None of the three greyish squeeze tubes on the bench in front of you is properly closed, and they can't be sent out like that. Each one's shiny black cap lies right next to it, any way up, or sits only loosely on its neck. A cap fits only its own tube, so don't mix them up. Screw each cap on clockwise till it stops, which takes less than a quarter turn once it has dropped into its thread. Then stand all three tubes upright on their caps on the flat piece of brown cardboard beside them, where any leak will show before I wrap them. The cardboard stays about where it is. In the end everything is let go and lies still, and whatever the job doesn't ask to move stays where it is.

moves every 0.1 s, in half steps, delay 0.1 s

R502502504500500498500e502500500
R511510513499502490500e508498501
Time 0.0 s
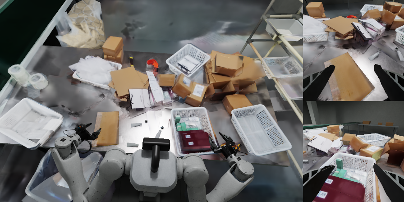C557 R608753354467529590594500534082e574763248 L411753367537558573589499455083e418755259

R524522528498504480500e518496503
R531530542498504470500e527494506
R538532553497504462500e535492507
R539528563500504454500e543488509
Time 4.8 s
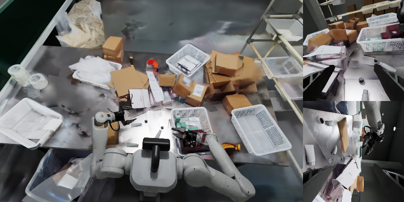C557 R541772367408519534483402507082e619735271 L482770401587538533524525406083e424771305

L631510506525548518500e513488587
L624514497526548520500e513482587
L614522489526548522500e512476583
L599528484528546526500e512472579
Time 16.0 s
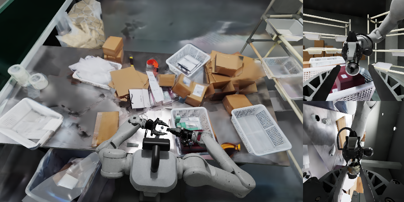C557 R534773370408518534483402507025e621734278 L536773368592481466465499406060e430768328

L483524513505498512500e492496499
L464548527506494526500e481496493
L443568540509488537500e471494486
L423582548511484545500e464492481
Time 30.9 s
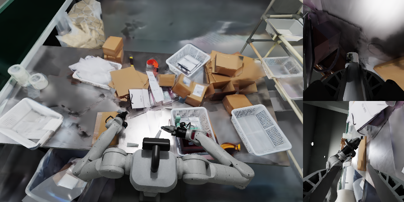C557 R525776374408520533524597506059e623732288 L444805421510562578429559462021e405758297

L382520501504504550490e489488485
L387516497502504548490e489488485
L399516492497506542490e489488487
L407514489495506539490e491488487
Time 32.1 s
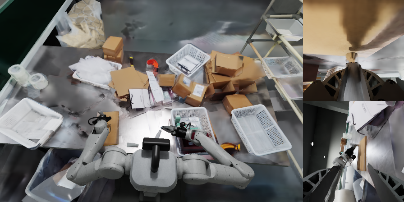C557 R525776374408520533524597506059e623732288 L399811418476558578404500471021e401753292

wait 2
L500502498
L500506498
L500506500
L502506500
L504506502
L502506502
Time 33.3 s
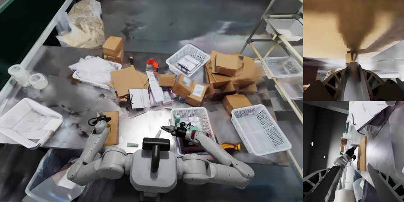C557 R525776374408520533524597506059e623732288 L399813418476559577404500470021e401754292

L504506500
L502504500
L502506502
L502506502
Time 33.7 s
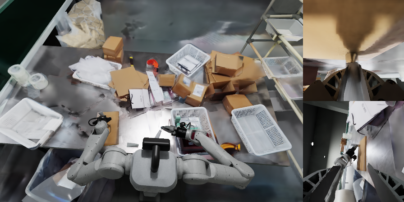C557 R525776374408520533524597506059e623732288 L399814418476558578404500470021e402754292

L504508500
L500500500
hold
hold
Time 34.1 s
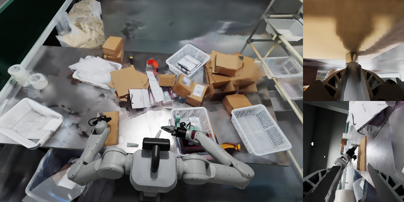C557 R525776374408520533524597506059e623732288 L399814418476558578404500470021e402754292

hold
hold
L502502500500500500534
L502500500500500500534
L502498498500500500526
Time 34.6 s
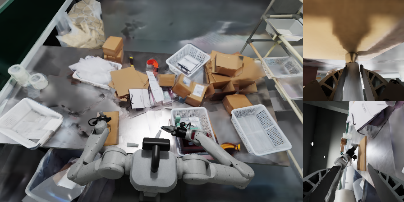C557 R525776374408520533524597506059e623732288 L399814418476558578404500470037e402754292

L502498496500500500508
L503492488
L505486482
L510468467
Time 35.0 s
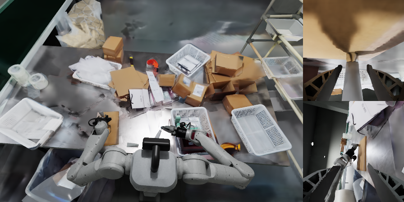C557 R525776374408520533524597506059e623732288 L400813417476558578404500471054e401753290

L513452455
L513428455
L511414459
L506402473
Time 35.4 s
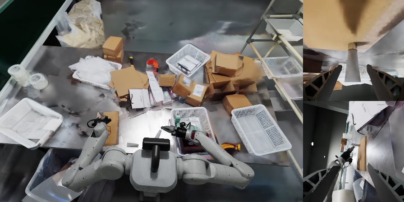C557 R525776374408520533524597506059e623732288 L402798408476559577404500470054e399747282

L505402482
L501422492
L500446498
L498476498
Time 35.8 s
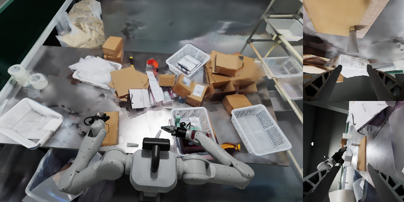C557 R525776374408520533524597506059e623732288 L403783406476559577404500471054e397744279

L498492500
hold
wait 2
R498498498e500502500
R488498495504496502500e496510502
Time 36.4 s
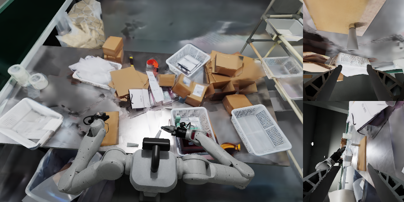C557 R525776374408520533524597506059e623732288 L403781406476559578404500471054e397744279

R469494492510490503500e493522511
R453492488512486505500e487532517
R438488483516482505500e484540523
R424484476520476504500e478548532
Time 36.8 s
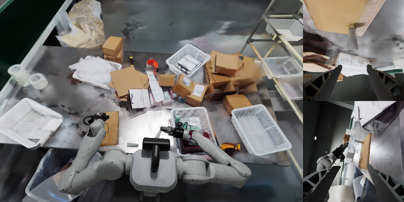C557 R518775371405516527521597516059e621737291 L403781406476559578404500471054e397744279

R411480469524470504500e471550544
R398478458528464504500e466550559
R390478446532458504500e459548571
R385480435538452501500e452542584
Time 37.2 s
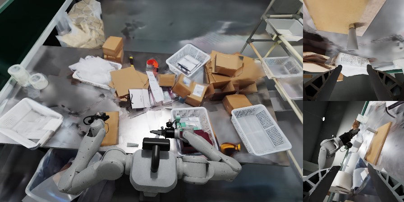C557 R498771363401511506512592538059e615747301 L403781406476558578404500471054e397744279

R386486423542446495500e447530596
R393496410545442491500e442516607
R406510405549440488500e438500611
R426530403553438482500e432482613
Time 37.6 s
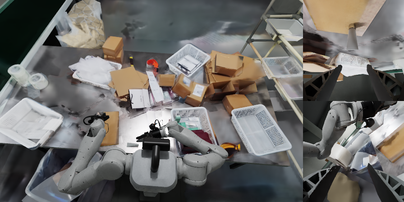C557 R476770346406520471495574567059e603752320 L403781406476558578404500471054e397744279

R447548410556438478500e430466612
R472566422560438473500e428450606
R498582442562440467500e425436598
R518590471562444465500e426424588
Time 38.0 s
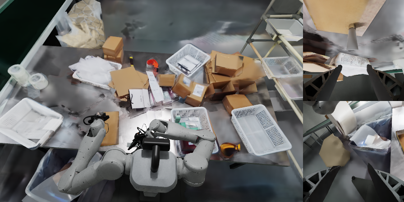C557 R466784326437558448467540585059e587743344 L403781406476558578404500471054e397744279

R536594499561448463500e427418574
R552590526561452463500e430414561
R560578548559458463500e435414547
R565566565556464466500e440418535
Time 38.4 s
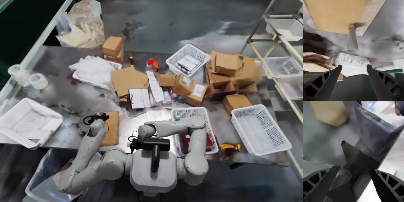C557 R476803330473590466443513581059e572727358 L403781406476558578404500471054e397744279

R562550571550468468500e446426524
R558536574544474473500e453436516
R545522567534478477500e463448509
R536512551525484482500e472462506
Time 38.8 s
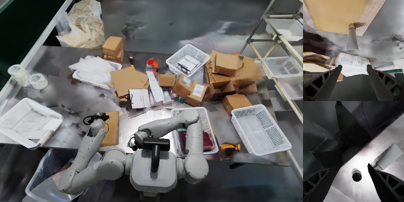C557 R486810343493599491430502572059e563716362 L403781406476558578404500471054e397744279

R521504533515492491500e484476503
R509502513506498496500e496490500
R502500504
hold
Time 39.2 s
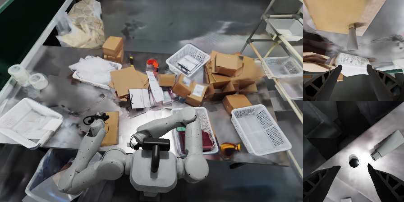C557 R490811348500600500427500568059e560712363 L403781406476558578404500471054e397744279

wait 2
R500520504e498512500
R503558508e494534498
R504568506e494540496
R506538500e498522498
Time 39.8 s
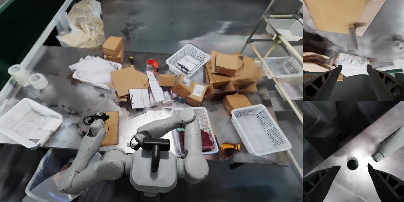C557 R490818350500600500427500568059e559714363 L403781406476558578404500471054e397744279

R500510498
hold
hold
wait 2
R500504500500500500460
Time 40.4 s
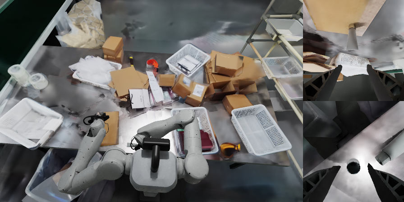C557 R490821350500600500427500568059e559717362 L403781406476558578404500471054e397744279

R500508502500500500460
R500506500500500500460
R500504500500500500474
R500502500500500500476
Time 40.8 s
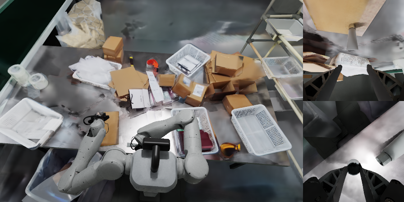C557 R490822350501600500427501568025e558717362 L403781406476558578404500471054e397744279

R500502500500500500476
R500502500500500500476
hold
R500490502
R500480504
R501472508505498510490
R501472510507496517490
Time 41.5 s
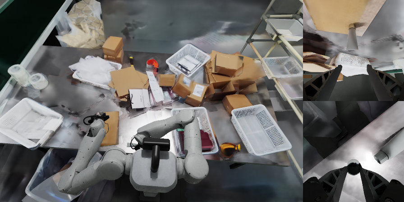C557 R490819351498600501427497568025e562715362 L403781406476558578404500471054e397744279

R503466512512494525490e560474493
R499460516516494531490e571472489
R507460515514492531490
R505462516514492531490
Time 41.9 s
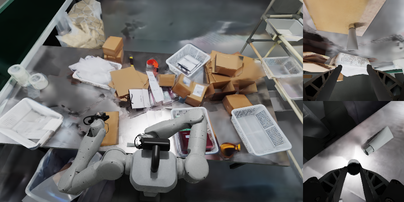C557 R490812355476596511426474563025e575712360 L403781406476558578404500471054e397744279

R505462518516494531490
R503462516514494531490
R505462516514494531490
R505462518517494533490
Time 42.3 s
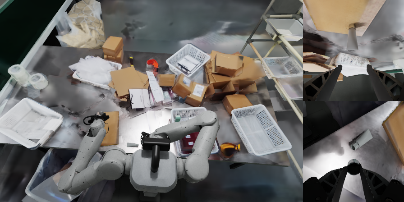C557 R489803359453586521433450554025e591710353 L403781406476558578404500471054e397744279

R505464518515494533490
R508466519514494531490
R508464521514494531490
R506464520514494531490
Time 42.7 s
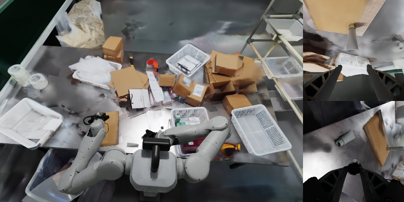C557 R490796363434571526443431545025e602711345 L403781406476558578404500471054e397744279

R506466522516494531490
R508468523514496531490
R510470525514496531490
R508468523514496531490
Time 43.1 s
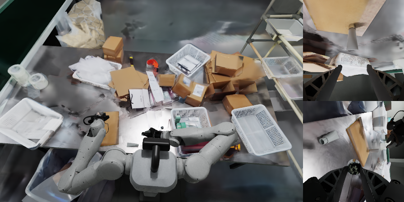C557 R490788367418549529461414533025e610712337 L403781406476558578404500471054e397744279

R508474521512496527490
R506476520512496523490
R505484518509498517490
R505488514507498514490
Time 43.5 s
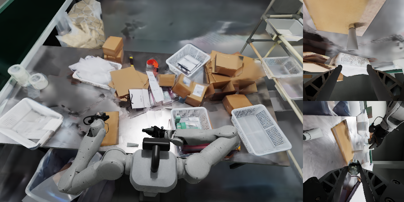C557 R490781372409527530479405523025e612715334 L403781406476558578404500471054e397744279

R503492508504498506490
R502498504
hold
hold
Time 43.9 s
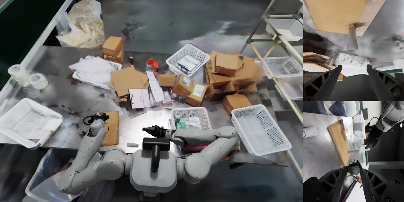C557 R491780373408524530481404521025e612716334 L403781406476558578404500471054e397744279

hold
L502502500e500500500
L508506499500498494500e500500500
L514512499499496488500e500502502
L520516498499494482500e500502504
L524522496498492476500e500502504
L530528494496490472500e500502504
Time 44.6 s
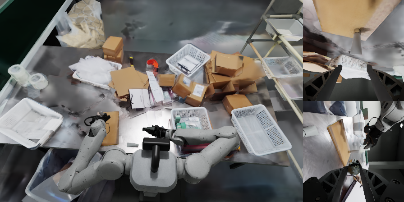C557 R491780373408525530481404520025e612716334 L407785405481562576407512466054e397744279

L533534489494486468500e500502506
L539538487491484465500e499502508
L543542483489484461500e499504508
L546544476485482459500e501504508
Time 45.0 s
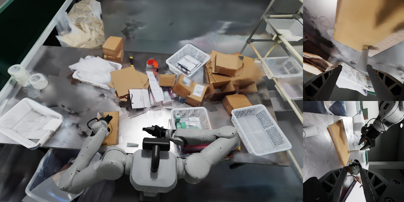C557 R491780373408525530481404520025e612716334 L414792402488570571416531456054e397745280

L550548470481480459500e501504510
L558548466479478458500e499504510
L561546459475478458500e499504510
L565544453471478458500e499504512
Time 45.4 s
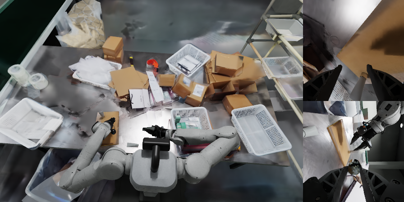C557 R491780373408525530481404520025e612716334 L425803395502581558437547437054e398746282

L570540446469478458500e499502512
L572536440465480461500e499502510
L573530436463482463500e499504512
L573520436463484463500e499504510
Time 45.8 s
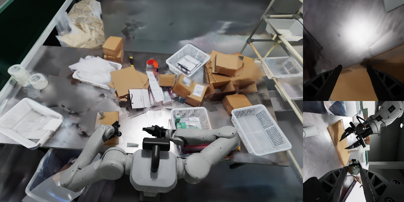C557 R491780373408525530481404520025e612716334 L441811382521590538464544417054e397746284

L573512434461486465500e499504510
L569506437462486469500e499502512
L566496441464490473500e499502510
L558490443468492474500e501502508
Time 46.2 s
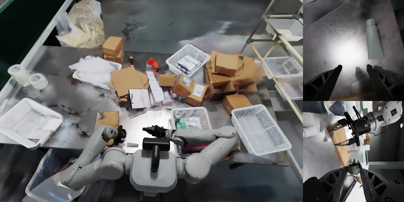C557 R491780373408525530481404520025e612716334 L456813367542590515483524404054e398747285

L552486452472492478500e500502506
L543488455473494482500e498502506
L535486465479498484500e498500506
L522488478485498489500e498500506
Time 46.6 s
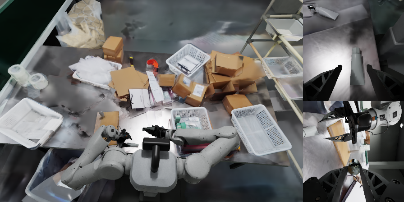C557 R491780373408525530481404520025e612716334 L467811357555583499490505401054e398747286

L511494487492498495500e500500504
L504498496e500500502
hold
hold
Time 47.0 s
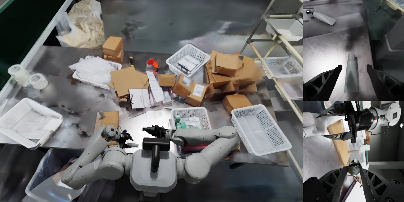C557 R491780373408525530481404520025e612716334 L469809355559581495491500400054e398748287

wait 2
L506526504e510516503
L523574506e532546504
L533582506e540554505
L526538502e524530504
L510506505
